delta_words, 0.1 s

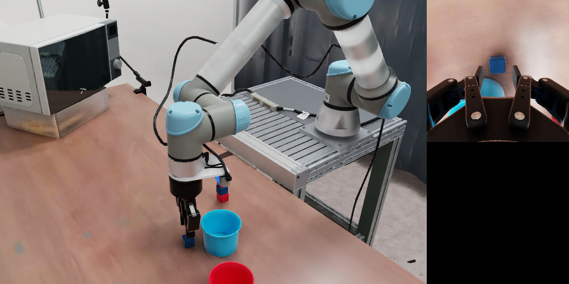R -63 656 722, 0 100 0, -32 0 95, 46. Camera 713, 0 50 87, 100 0 0

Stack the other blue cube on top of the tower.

R right 1 down 16 tipaway 0 open 1
